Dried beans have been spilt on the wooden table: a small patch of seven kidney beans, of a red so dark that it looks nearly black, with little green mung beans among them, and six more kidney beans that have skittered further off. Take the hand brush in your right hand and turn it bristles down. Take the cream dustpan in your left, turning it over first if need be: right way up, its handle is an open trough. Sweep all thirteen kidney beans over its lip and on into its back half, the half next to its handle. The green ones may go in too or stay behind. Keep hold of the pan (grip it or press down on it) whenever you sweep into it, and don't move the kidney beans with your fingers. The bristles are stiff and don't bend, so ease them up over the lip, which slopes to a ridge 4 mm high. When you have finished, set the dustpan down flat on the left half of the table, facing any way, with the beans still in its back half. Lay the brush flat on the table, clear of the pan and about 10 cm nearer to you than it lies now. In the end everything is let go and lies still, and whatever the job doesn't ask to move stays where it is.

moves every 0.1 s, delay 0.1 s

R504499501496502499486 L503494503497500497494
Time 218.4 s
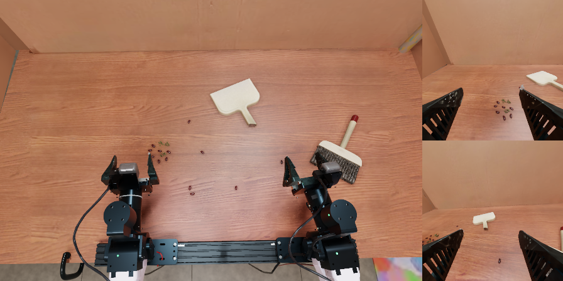C568 R573676307483507598598515516092 L455677305495508600600503505092

R508497502492504499486 L505488505493499494494
R518491507483508498493 L513470515488498487500
R527481511478512497500 L517449523486494482500
R536480518471515497500 L526444539482490479500
R542481523466516497500 L531445549481485478500
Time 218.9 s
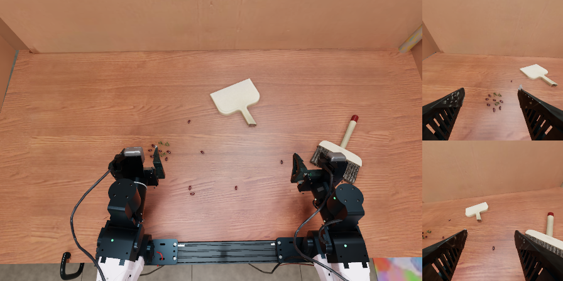C568 R580677309493534594599516502079 L462674310500532595600494502087

R548487530464516498500 L540457557484482482500
R552491535464516498500 L546465560488481485500
R558503536464515500500 L552482557491481490500
R563512535464515501500 L556488554495481493500
R566524530465514503500 L561499547498483496500
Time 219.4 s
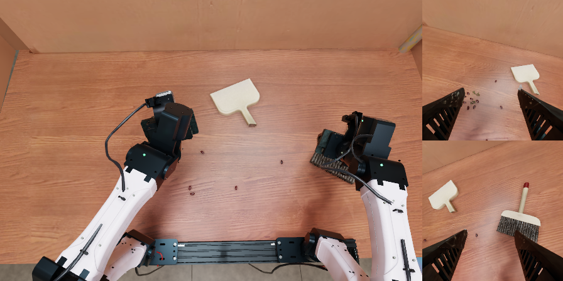C568 R600681319509584553595510469079 L485667333493563578597486520087

R567530527466513505500 L563507543500484498500
R561534519471510505500 L565516535502485501500
R555535515475508505500 L566521530503486502500
R540525509483505503500 L566528521506488503500
R530518507489503501500 L565531516508489503500
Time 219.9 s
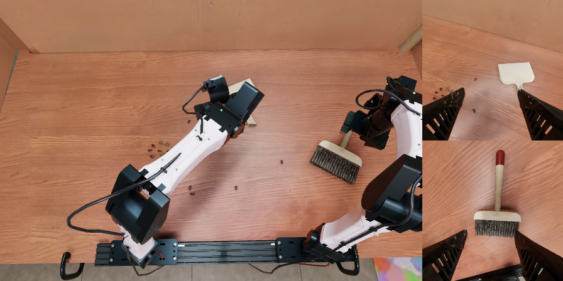C568 R626698327501600503586500449079 L517681348479569569594495533087

R517507503495501500500 L563536508509490504500
R511501503 L562540503510491504500
R507499502 L554539498511493504500
R506500502 L547535496512494503500
R505501501 L532521498511494502500
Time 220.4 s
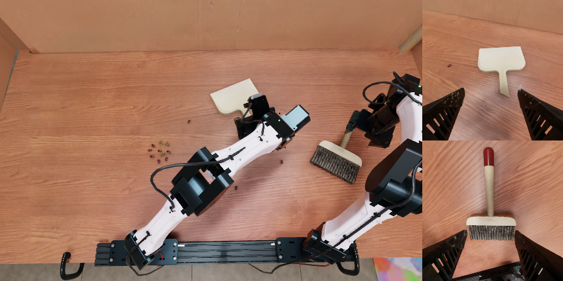C568 R629700328501600500585499447079 L543704346469564570593504537087

R504501500 L523510501511495501500
R503501500 L512499504510496499500
R502500500 L506493506508497498500
L502491505506498499500
L502492505505498500500
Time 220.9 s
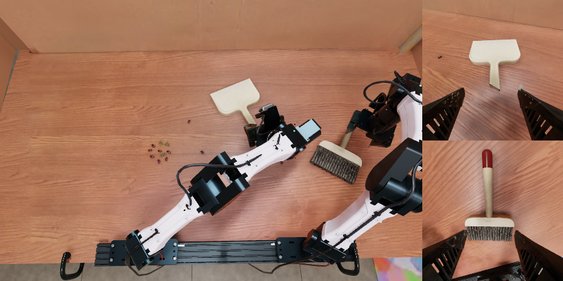C568 R630700328501600499585498448079 L548708345467560573592502540087

L502492504505498500500
L503493505505499500500
L501497503503499500500
hold
hold
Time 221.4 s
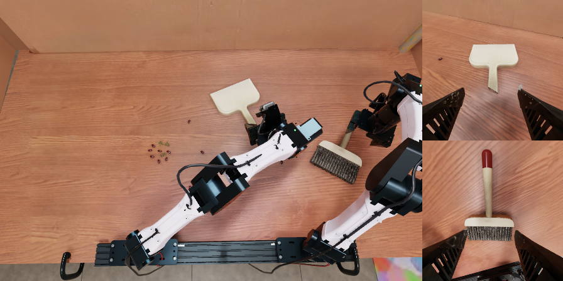C568 R630700328502600499585498448079 L548706346466557575591500541087

hold
hold
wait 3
R500507501500500500492 L499505502
R499513503500500500492 L497509506
R498528505500500500490 L492520514
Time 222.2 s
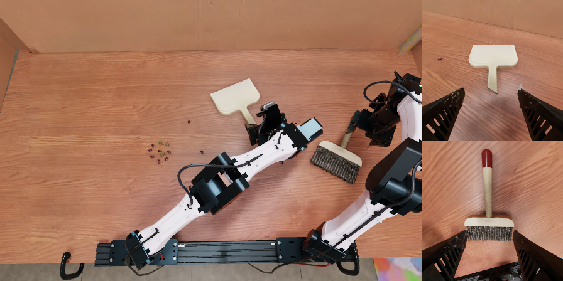C568 R630701328502600499585498448072 L549706347467557576591497541087

R496542507499500500493 L485532520498501503500
R493551502497500501500 L478542521496501506500
R491552499496500502500 L473547521494501508500
R490543498497500502500 L477542515494501507500
R490536497497499501500 L483537509494502506500
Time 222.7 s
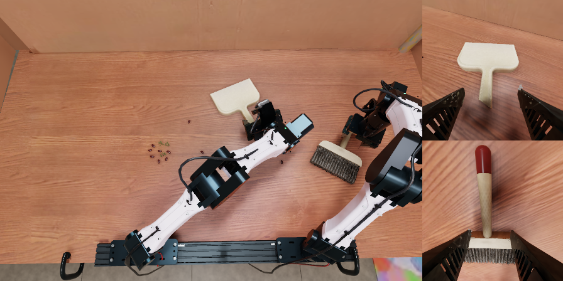C568 R632717332502600500585498448066 L546717356468555577591495542087

R491526496 L489529503495502504500
R491520495 L490524501495502504500
R491514495498500501479 L490518499495501503482
R491510496498500501479 L490515499495501503482
R491508496498500501490 L490513499495500502491
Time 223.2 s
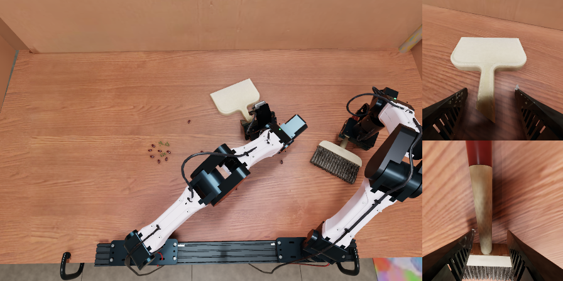C568 R631722332502600500585498448046 L546721357468555577591497540069

R492508496 L490513499495500502500
R492507496 L490513500495500502500
R492507496 L490513500495500502500
R493506497499500500460 L491512499496500502482
R496503498500500500460 L495508498497501502482
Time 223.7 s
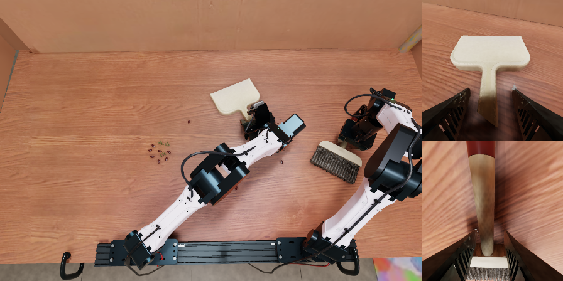C568 R630724332502600499586498448022 L544723357467556576591498541059

R498503496499500500478 L498506497498501502491
R498503496499500501481 L498506497
R498503496499500501481 L498505497
R498503496499500501481 L499505497
R498503496 L499505498498501501460
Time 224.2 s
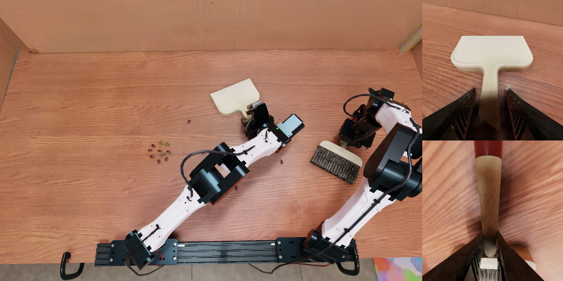C568 R630724332502600499585498448020 L544723357467556576591498541051

R498503496 L500505498498501500460
R498503496 L499504498498501500471
R498503496 L500504498497501500475
R498503496 L500504498497501500475
R498503496 L500504498498500500475
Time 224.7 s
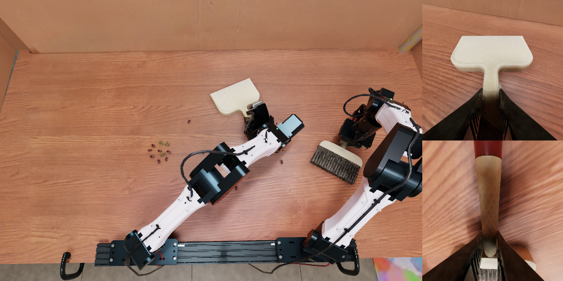C568 R630724332502600499585498448020 L544723358467555577591499541026

R498503496 L500504498
R498503496 L500504498
R498503496 L500504498
R498503496 L501503499
R498503496 L501503499
R498503496 L501503499
R498503496 L501503499
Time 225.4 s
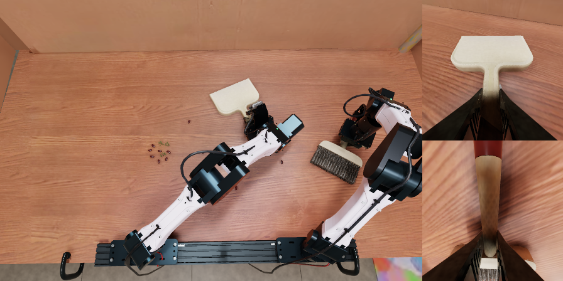C568 R630724332502600499585498448020 L543723357466555576591499541026

R498503496 L502503499
R498503496 L502503500
R498503496 L502503500
R498503496 L502503500
R498503496 L502503500
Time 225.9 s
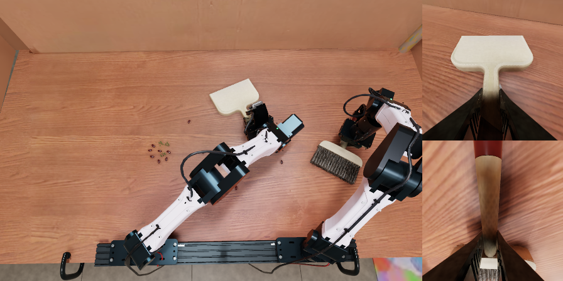C568 R630724332502600499585498448020 L543723357466555576591499541026

R498503496 L502503500
R498503496 L502503500
R498503496 L501503500
R498500497 L501500499
R499497497 L501497499
R499490498499499500490 L500488500499501499490
R501483501500497500490 L499480501
R503477504500485500490 L489468506497498496490
R507472510502474499490 L480456511495495494490
R512473518504458499490 L464445522495490488490
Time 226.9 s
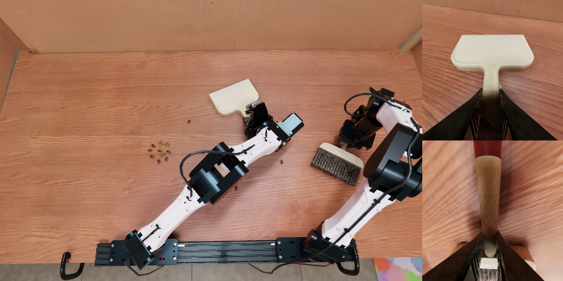C568 R629721330500600495590498456020 L540722357464560572591504542026

R515477521505446499490 L454436532497486482490
R516485519504438499490 L443428536498481477490
R515491516503434499490 L440421537501479474490
R514491515503432500490 L440417534504476472490
R516490515503431500490 L441413532507475472490
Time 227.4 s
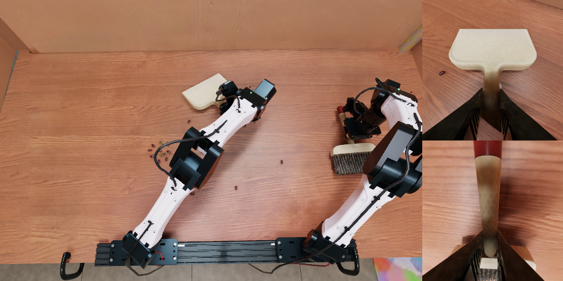C568 R631718337500600498599500517020 L517715365462579548581504558026

R517489515503431499490 L439410526510474472490
R517490515504431499490 L437409522512473473490
R516492513503434499490 L433409513512471474490
R516494512503437499490 L431410509513470474490
R515499510502448499490 L430414502514468474490
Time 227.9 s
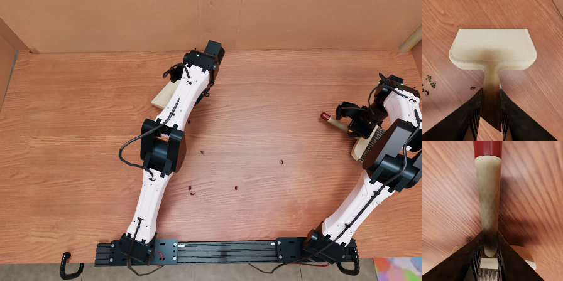C568 R632719343499600500555501584020 L489702369476594524556493583026

R513504508502458499490 L429417499514466474490
R511507506502472499490 L428422494513465473490
R510508506503483499490 L428429492513464473490
R510504505503491499490 L429435493514464473490
R507504501501495500490 L430438492514463474490
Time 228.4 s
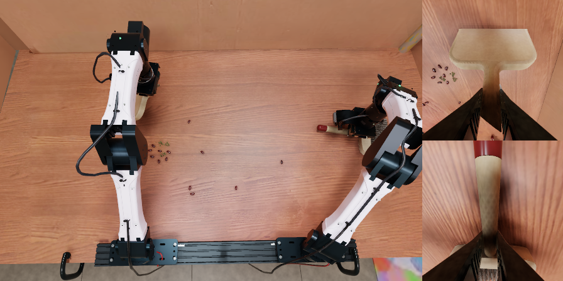C568 R632723345499600501515499599020 L453689367508598515504484599026

R505503499500497500514 L431444491515464474490
R504502500500498500513 L431449492515464474490
R504500499500499500521 L433455486515464474490
R504497500500499500510 L433462482515465475490
R504490500500499500519 L438469472515466475490
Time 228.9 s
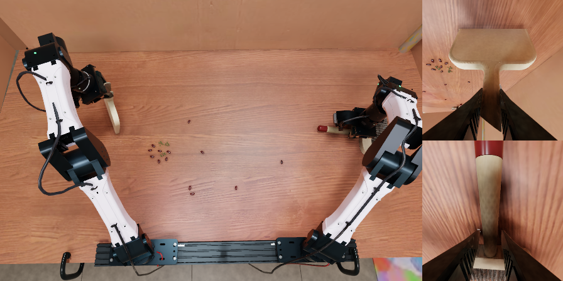C568 R633724344499600501514500599039 L423685362534589530456486589026

R505484501501499500515 L440470466516466475490
R505470502501502499517 L446479461514469477490
R506456505502504498511 L450486459513471479490
R506451508503513494509 L462491466510477485490
R505451509503520491505 L472494473506483491490
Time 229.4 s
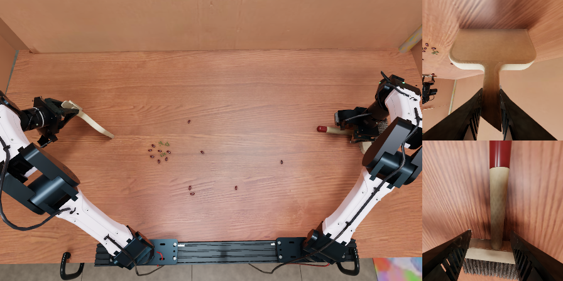C568 R632718342497600495517505598067 L395687347546560565418500558026

R505457507503522490500 L484495483501488498490
R503461510504520490500 L491496489497491501490
R504466509505513492500 L494496491494493504490
R505469509506508494500 L494496492492493505490
R506472508506504495500 L495496493491494506490
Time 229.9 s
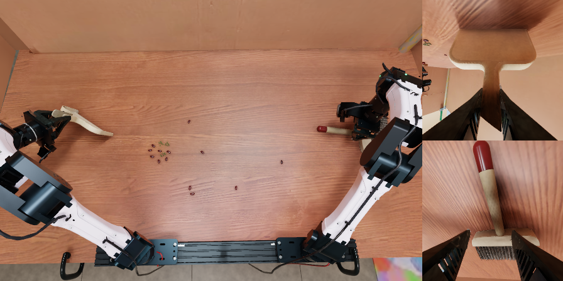C568 R632714342502600491536508593069 L392688344547551572416502554026

R505473508506502496500 L495496493491494506490
R504473508506501496500 L494496493491494506490
R504474508506501497500 L494496493491494506490
R503477507506500497500 L494495494492494506490
R502483505505500498500 L494496495493495506490
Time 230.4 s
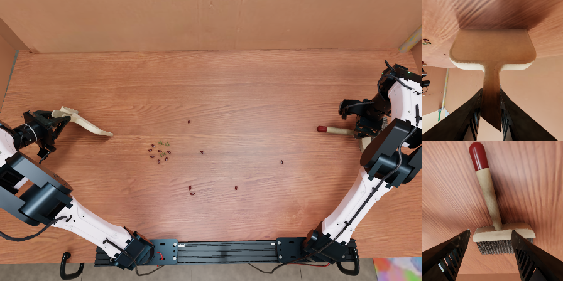C568 R634709344505600494539503592069 L392687344545554572414503551026

R501492502 L494498496495497505490
L495499498497499504490
R500503500 L497500499499500503490
R500503500 L497499500500500503490
R500503500 L498499500
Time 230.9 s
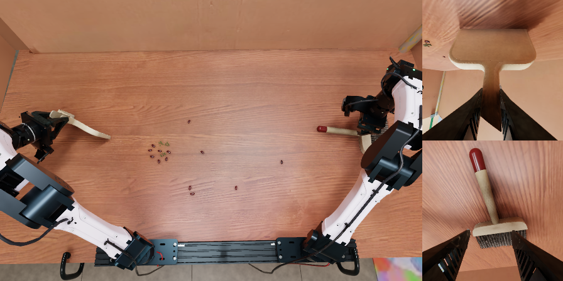C568 R634706344506600497539501592069 L391687342541558570413503549026

R500503500
R499503499
R499502499
R499502499
R500502499
R500502499
R499502499499504499508 L499500500501501501508
R498502499498508498508 L500501499
R496502498498517494500 L499504496
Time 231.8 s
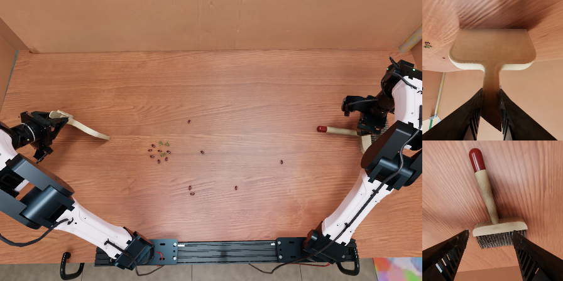C568 R634706344506600497541500591077 L391687342540559570413501549026

R495501499498525491500 L498506492
R493501497498535487500 L494511484497500501500
R493501495499542485500 L490514476495499502500
R494502493500547482500 L485521468490499505500
R495501492502549480500 L482528463485500508500
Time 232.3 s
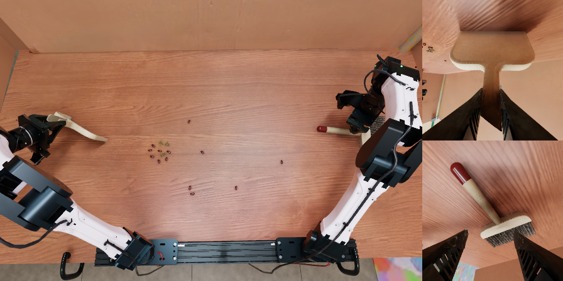C568 R632706346518598491572493569077 L388688338538561569413500549026

R496501492504550479500 L480537461479500511500
R496500491506549478500 L478544461476501513500
R497500492509549477500 L479550463474501514500
R497500492511548476500 L480555465474502514500
R497499494514547474500 L484560468476501511500
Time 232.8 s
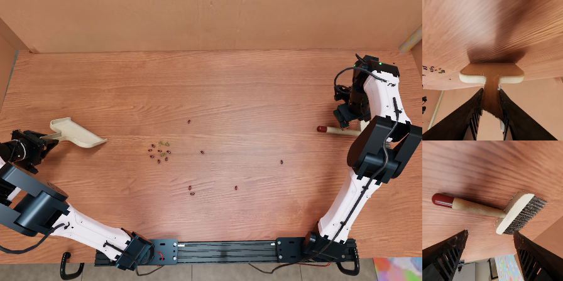C568 R630706344535592483593468518077 L380698325526582552413497548026

R497498495516546473500 L487564470478501508500
R497497495519544473500 L492563474482501504500
R498497496521543472500 L495559478486501502500
R499496497524542472500 L499546483490501500500
R499494500527541471500 L502536487493501498500
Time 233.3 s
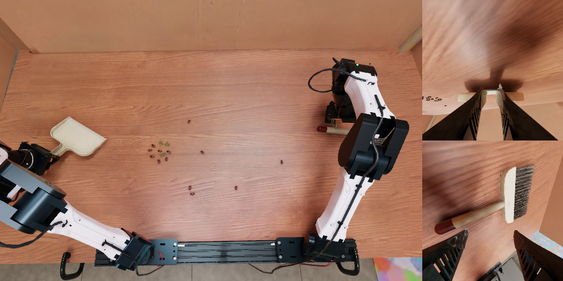C568 R626705341552583478574444463077 L375715317515592535413496549026

R499496500529539471500 L503527491495501497520
R498496501531537471500 L504522493497501496520
R498496501533535472500 L505519495499501496540
R497496501535534472500 L506516497500501496540
R497495501537532473500 L506509497500501495524
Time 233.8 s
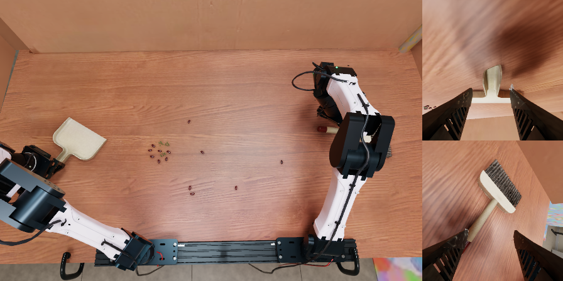C568 R622704340567572480530449419077 L375718315514594531413497549080

R497495502538530473500 L506501498500501495506
R497494502536527475500 L504485500502503497500
R498494502535523477500 L501470502503505499500
R500497501527518481500 L496460506509515503500
R501499499520513485500 L493456508515524507500
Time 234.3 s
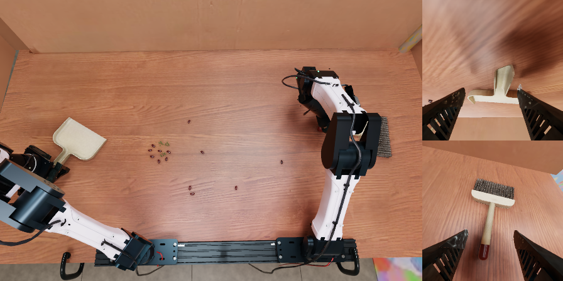C568 R617702341578560485492487401077 L378715313521594527416504553085

R503499499512508489500 L495466509523539511500
R504502498505504492500 L497475509529550514500
R504504498501502494500 L500482509534559517500
R503504497499501494500 L500485510537563520500
R503505497498500495500 L500489510540564523500
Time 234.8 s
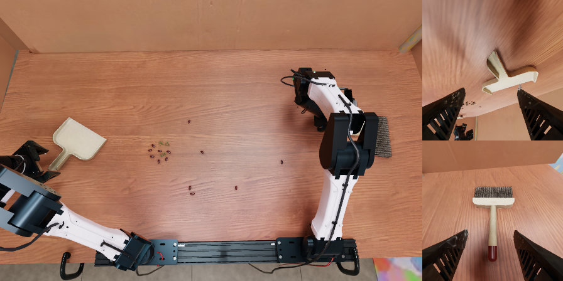C568 R617701341581558486483500401077 L379708312528588538458476588085

R503505497497499495500 L500492511542564524500
R502506497497499496500 L501495510543563526500
R501506498497499497500 L500498510545561527500
R501505499 L499496510547559530500
R501502500 L498495510549557532500
